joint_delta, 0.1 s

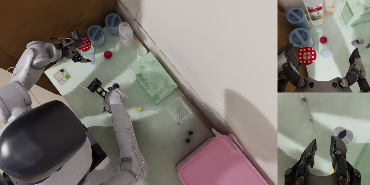R joints -45 -83 22 -89 -52 -32 78, 301 115 78, -1 35 -94, 98 18 5, 32. L joints 109 -80 -122 -133 52 -31 -61, 353 337 222, 77 -23 -59, -29 -96 -1, 121. Camera 291 -147 1471, 10 12 -99, 78 -63 0

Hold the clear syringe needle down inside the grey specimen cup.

R549436421566522508500500
